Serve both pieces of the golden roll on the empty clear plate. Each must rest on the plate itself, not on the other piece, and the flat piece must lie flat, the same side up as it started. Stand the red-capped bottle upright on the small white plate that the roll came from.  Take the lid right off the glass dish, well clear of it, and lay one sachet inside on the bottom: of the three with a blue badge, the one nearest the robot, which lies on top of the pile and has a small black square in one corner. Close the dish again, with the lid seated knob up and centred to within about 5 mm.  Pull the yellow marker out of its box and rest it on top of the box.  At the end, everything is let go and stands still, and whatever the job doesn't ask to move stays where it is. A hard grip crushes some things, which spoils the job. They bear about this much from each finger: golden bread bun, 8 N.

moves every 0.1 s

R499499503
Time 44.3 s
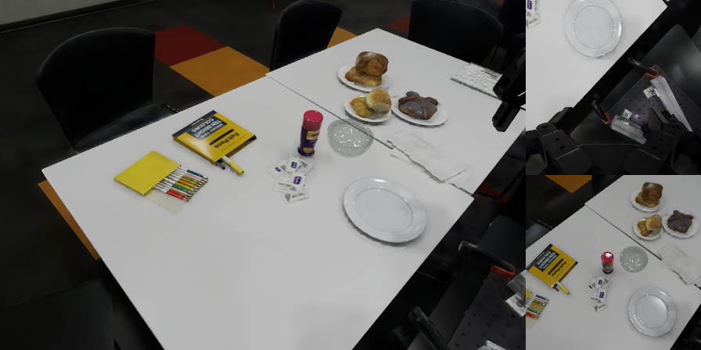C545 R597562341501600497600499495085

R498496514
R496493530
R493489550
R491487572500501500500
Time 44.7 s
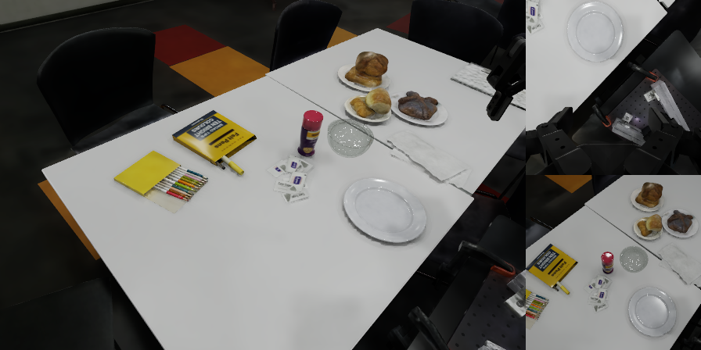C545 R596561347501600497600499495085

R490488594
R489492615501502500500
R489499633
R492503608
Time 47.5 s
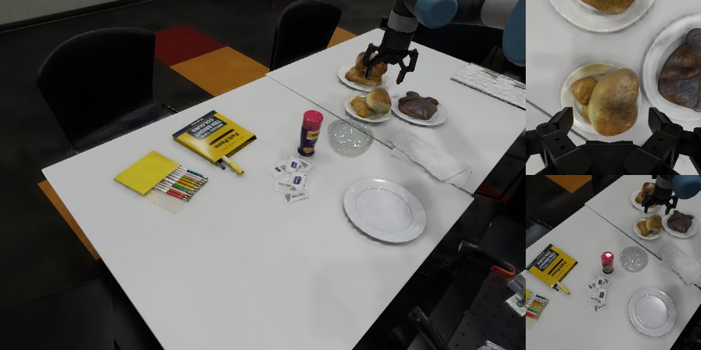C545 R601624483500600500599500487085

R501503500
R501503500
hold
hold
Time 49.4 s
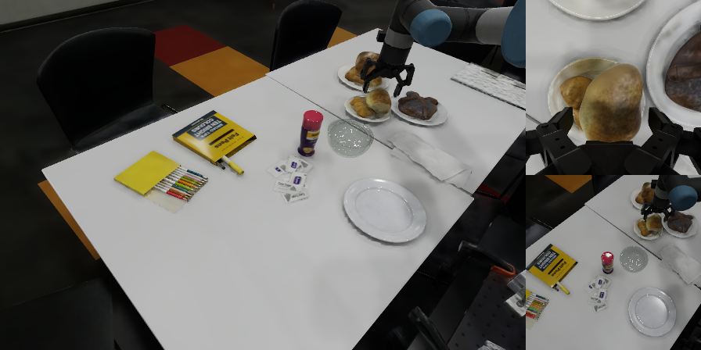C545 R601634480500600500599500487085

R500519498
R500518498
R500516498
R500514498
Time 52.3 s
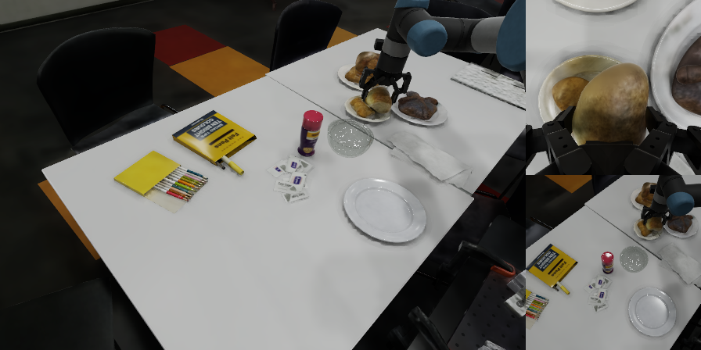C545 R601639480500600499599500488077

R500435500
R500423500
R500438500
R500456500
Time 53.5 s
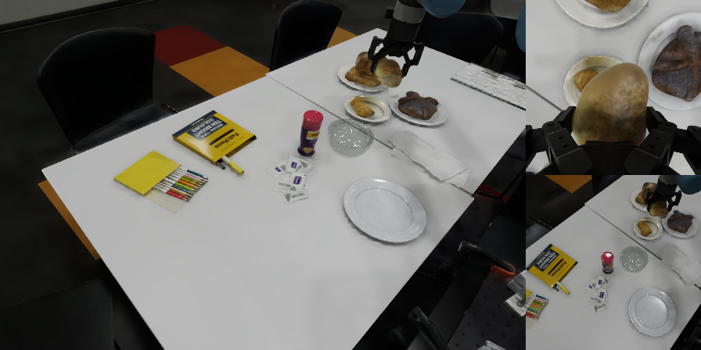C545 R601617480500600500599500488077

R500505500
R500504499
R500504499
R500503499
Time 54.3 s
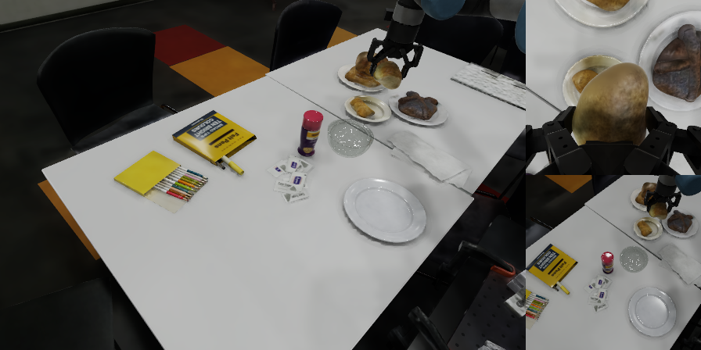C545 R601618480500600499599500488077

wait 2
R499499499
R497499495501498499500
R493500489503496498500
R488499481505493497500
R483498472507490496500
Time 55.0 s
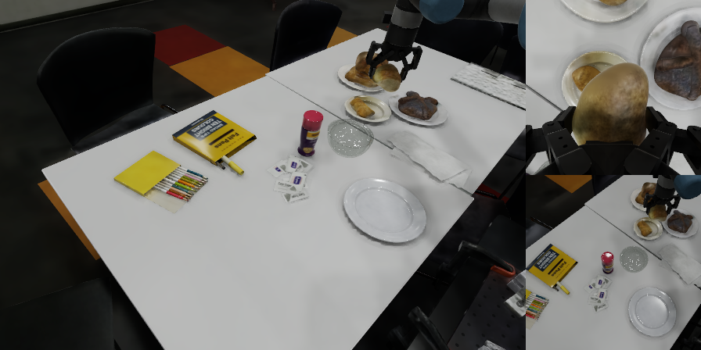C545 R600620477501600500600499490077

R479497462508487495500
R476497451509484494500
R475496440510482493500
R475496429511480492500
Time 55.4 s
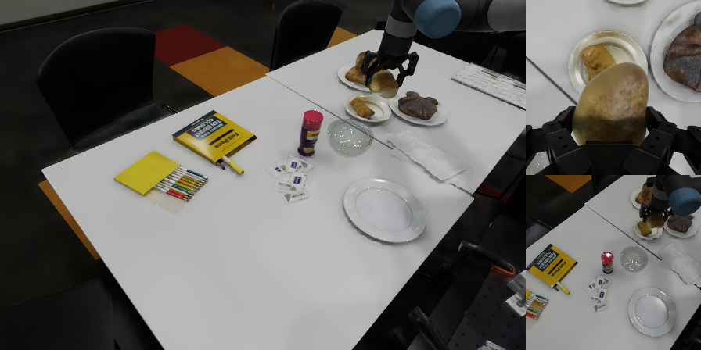C545 R595620466506600507600494502077

R477496418512479491500
R479497408513478490500
R483497399513478490500
R487497392513478490500
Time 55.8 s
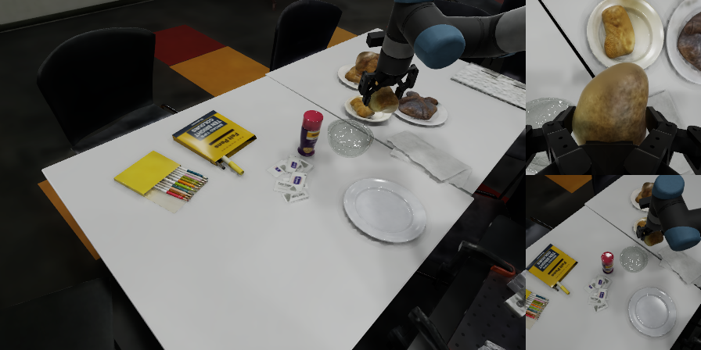C545 R590621445511598518597486519077

R493496387513478490500
R498496385513479490500
R503496385513480490500
R507496389512482490500
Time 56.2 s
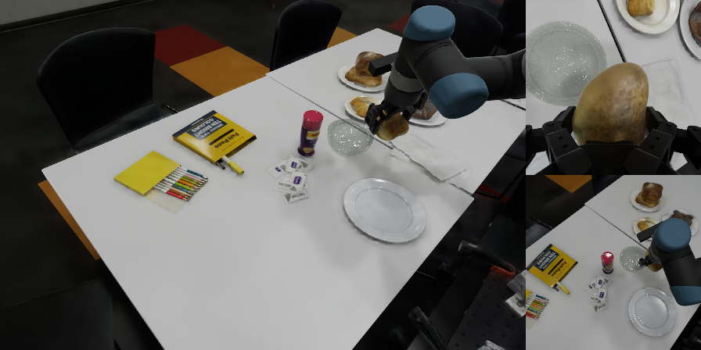C545 R589621418515594530591475533077

R510496395511484491500
R512496405510486492500
R513496417508488493500
R512496433507490495500
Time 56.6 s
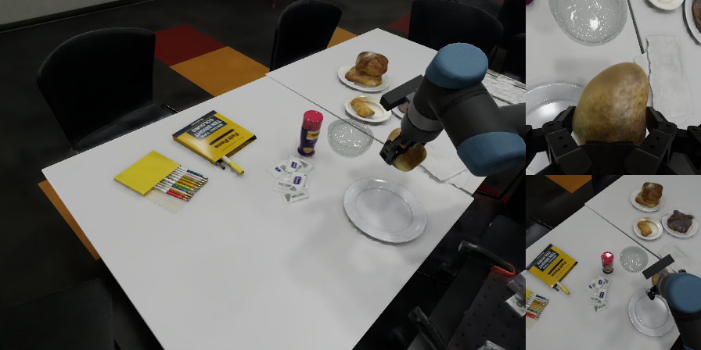C545 R592621394517591539584466542077

R509496451505492496500
R506496469504495498500
R503496483503497499500
R501496492
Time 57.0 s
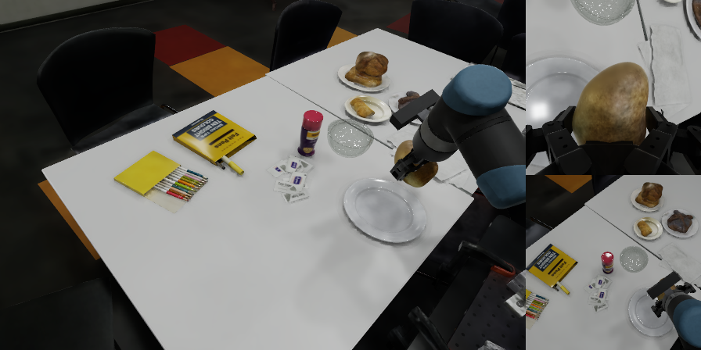C545 R594620385517589542581463545077

R500496497
R499496499
R499497500
R499497501
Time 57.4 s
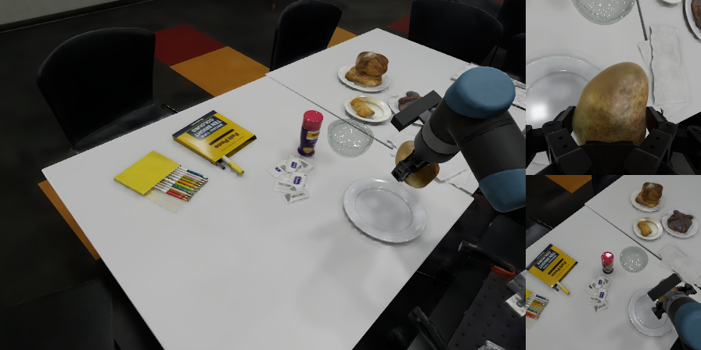C545 R594620384517589543581462545077

R500498501
hold
hold
hold
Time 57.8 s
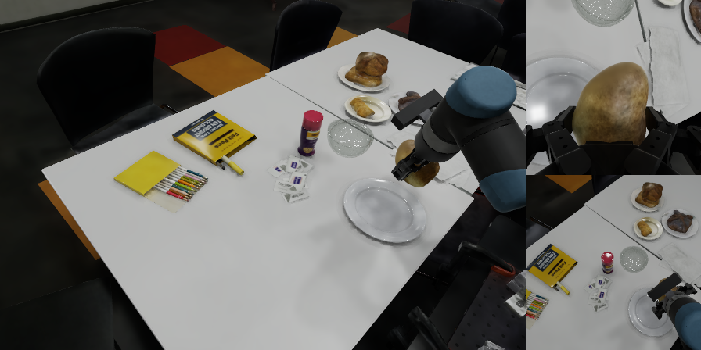C545 R593619384517588544581462545077

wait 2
R500507500
R500513500
R500514500
R500518500
R500521499
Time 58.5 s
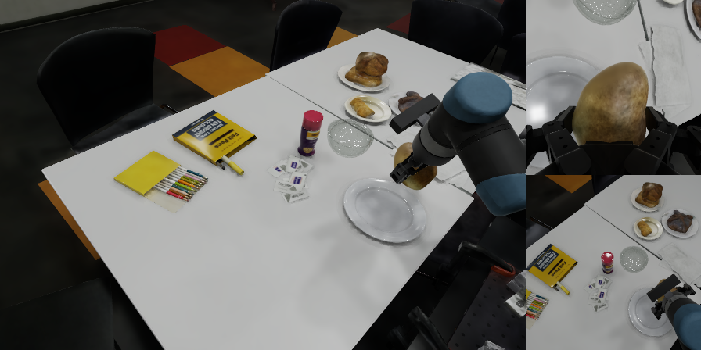C545 R593622385517588544581462545077

R500519499
R500521499
R500522499
R500520499
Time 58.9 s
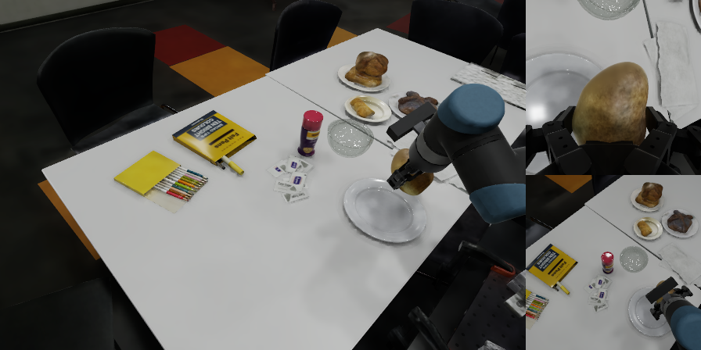C545 R593627385517588544581462545077

R500521499
R500522499
R500520499
R500521499
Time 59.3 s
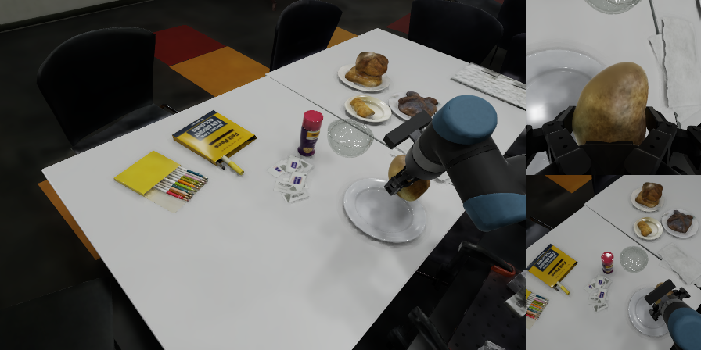C545 R593631385517588544581462545077

R500522499
R500520499
R500519499
R500517499
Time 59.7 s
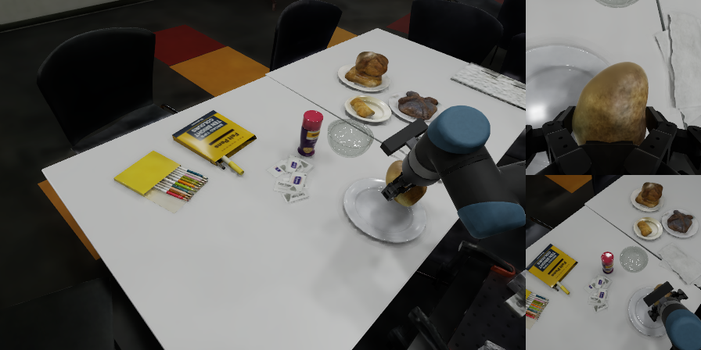C545 R593636385517588544581462545077

R500516499
R500514499
R500513499
R500511499
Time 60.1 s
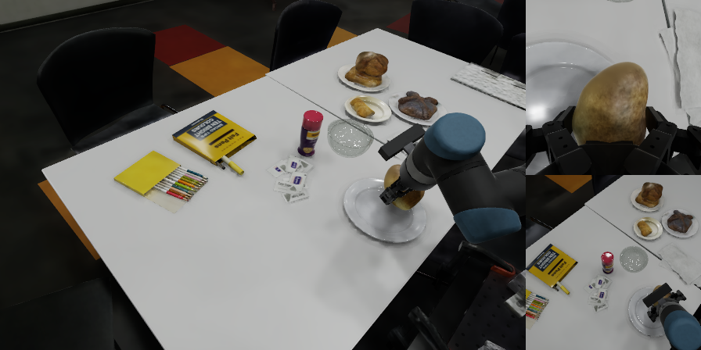C545 R593639385517588544581462545077

R500508499
R500506499
R500504499
R500503499
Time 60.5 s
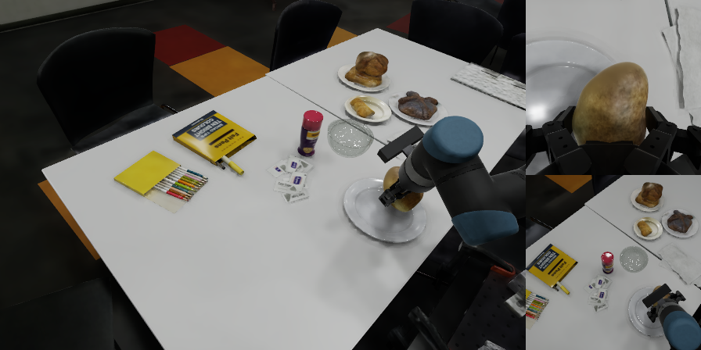C545 R593640384517588544581462545077

R500502499499500500508
R500501500499500500508
R500501500500500500508
R500500500500500500508
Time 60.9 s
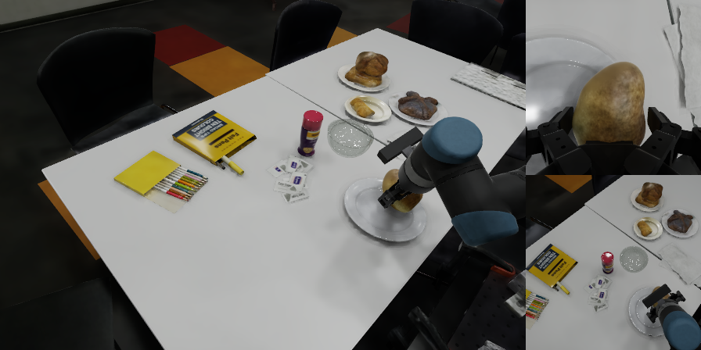C545 R593641384517588543581462545084

hold
hold
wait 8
R499496498
R498492496
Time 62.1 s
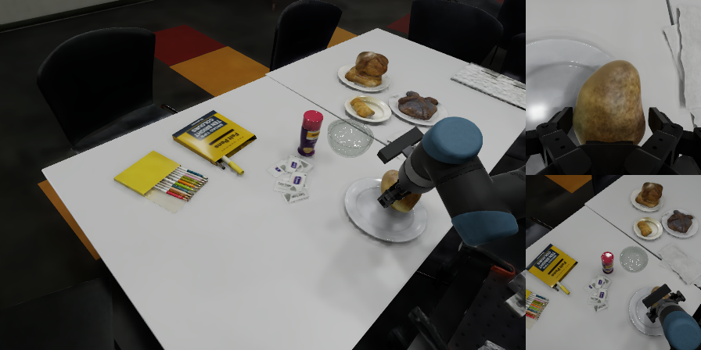C545 R593640384517588544581462545085

R495470487
R492450478
R493432480
R494420483
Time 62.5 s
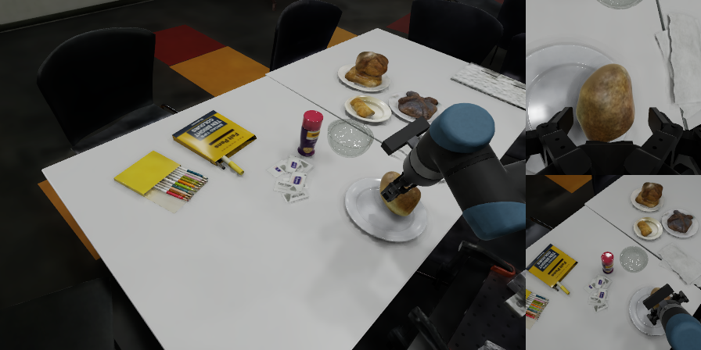C545 R592630381517588544581462544085

R497414489
R499411493
R500432496
R500453497
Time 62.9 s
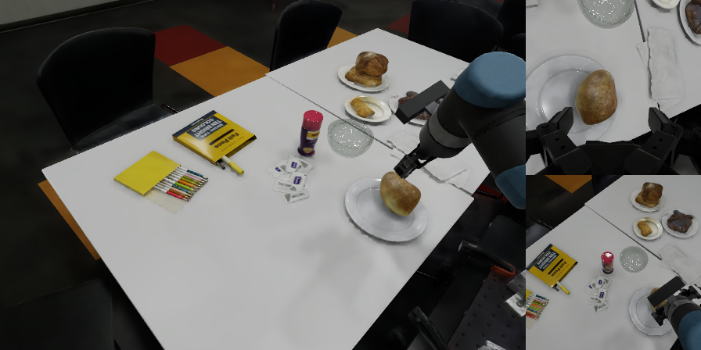C545 R591611379517588544581462545085

R500473498
R500486499
R500493499
R500497500
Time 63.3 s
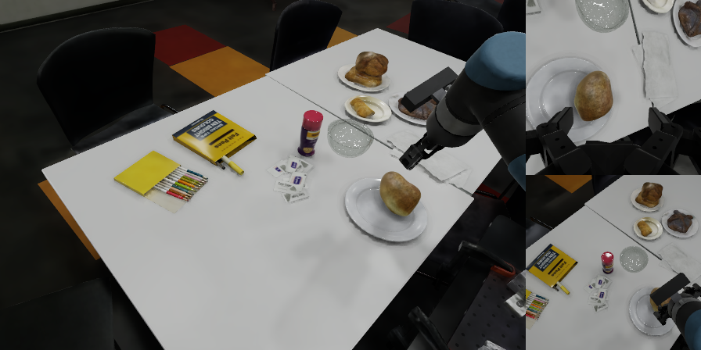C545 R591606379517588544581462545085

hold
hold
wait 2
R499501503
R496501511498501500500
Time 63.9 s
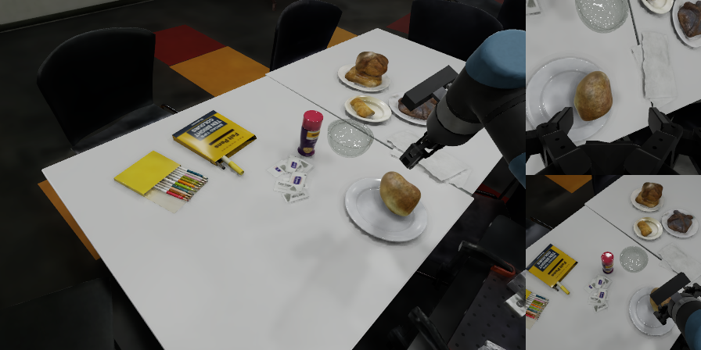C545 R591605379517588544581462545085

R492502525497501501500
R488503541494502502500
R485505559492503504500
R483508575490504505500
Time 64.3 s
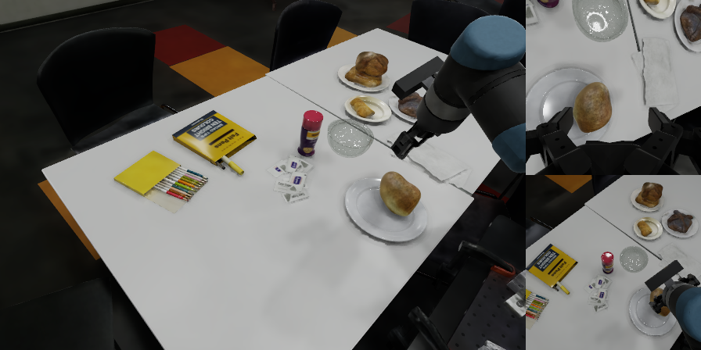C545 R589605388516590540582465545085

R483512589489506506500
R484516601487507507500
R487521610486508508500
R491527616485508509500
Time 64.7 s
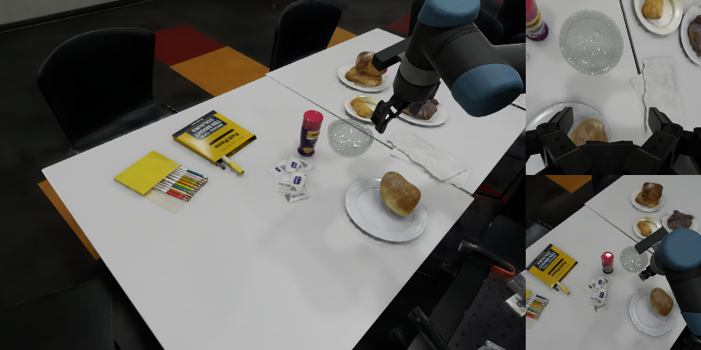C545 R584608411513594530586474544085

R496532618484509510500
R501537618484509511500
R507542614484510511500
R513546609485510512500
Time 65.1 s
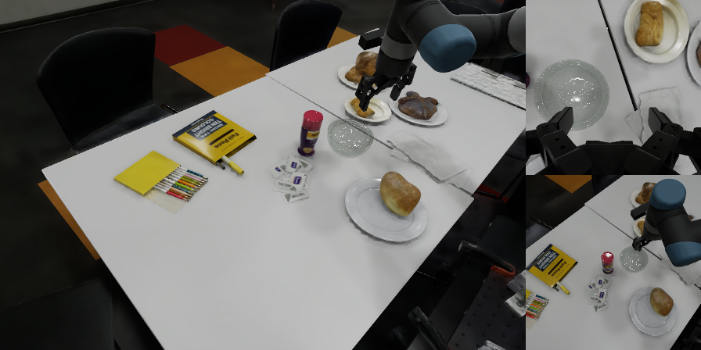C545 R584616439507598517591487540085

R517548601485510512500
R521549591486510511500
R523548580487510510500
R523545567489509509500
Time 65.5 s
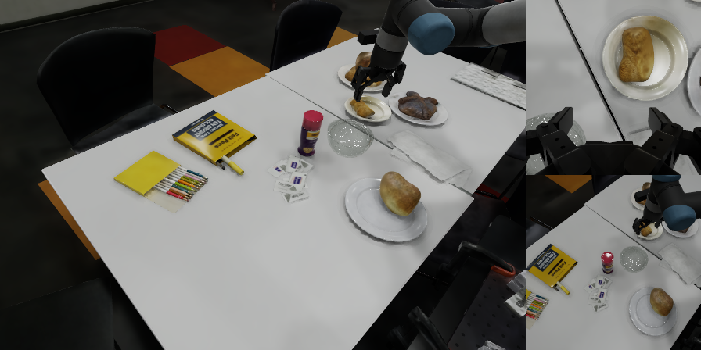C545 R588627462499600505594499533085

R522540555490508508500
R519534542492507507500
R515526530494505505500
R510518518496503504500
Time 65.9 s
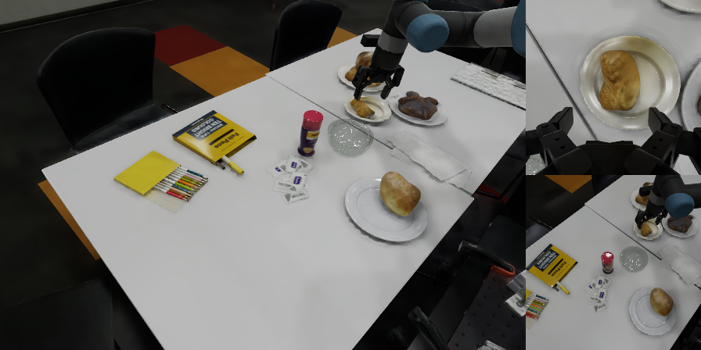C545 R592634473493600499596507527085

R506512510498502502500
R504508505
R503506502
R502505501
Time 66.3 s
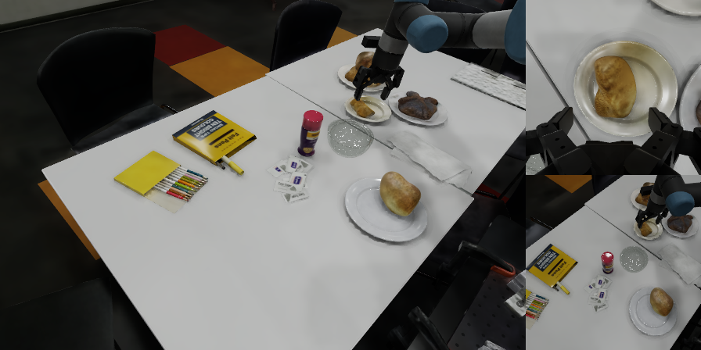C545 R593636475492600498596508526085

R502504500
R501503500
R501502500
hold
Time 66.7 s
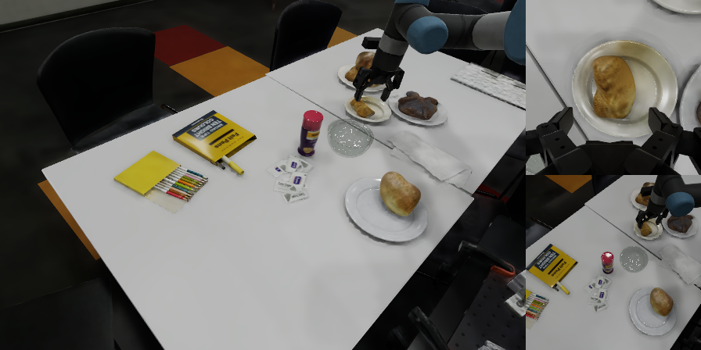C545 R593637475492600498596508526085

hold
hold
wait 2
R500505501500500500481
R501511501500501500481
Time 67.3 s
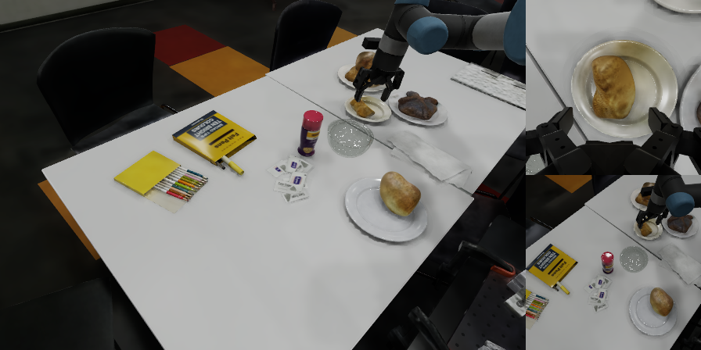C545 R593637475492600498596509526085

R501517501500501500481
R501521501
R501521500500501500492
R500520499
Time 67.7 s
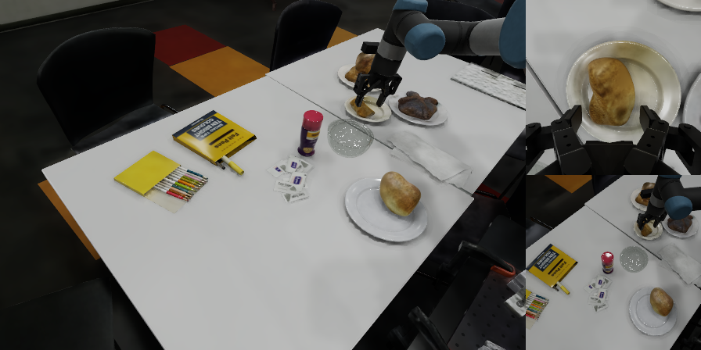C545 R593641476492600498596508525066

R500518499
R500516498
R500514498
R500512498
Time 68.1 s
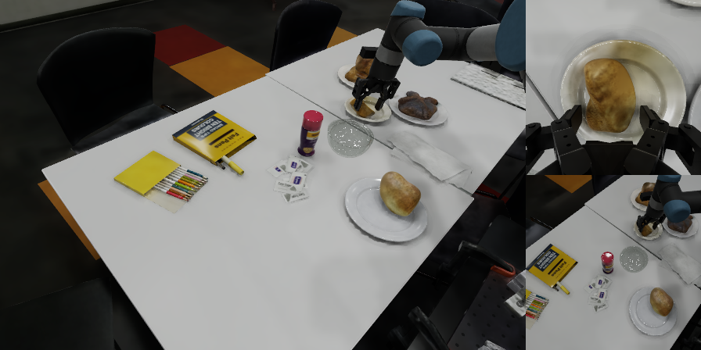C545 R593644476492600498597508525066

R500509498
R500506498
R500505498
R500503498
